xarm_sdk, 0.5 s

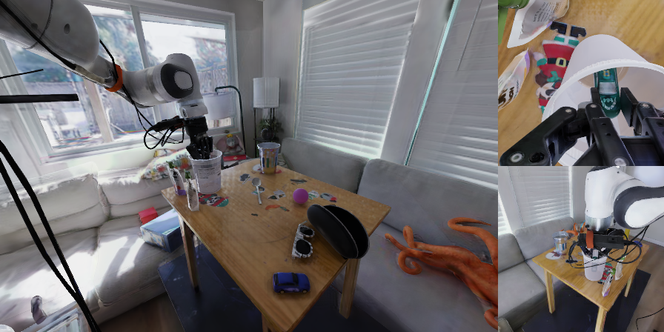R 536 182 102, 6 -14 -99, 89 45 -1, 26. Camera 200 -388 357, 64 66 -38, 71 -70 -3
arm.set_servo_cartesian([535.6, 181.8, 101.7, -179.4, 8.6, 116.7])
arm.set_gripper_position(251)

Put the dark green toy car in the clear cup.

arm.set_servo_cartesian([540.2, 174.2, 104.4, -179.9, 10.0, 115.6])
arm.set_gripper_position(0)
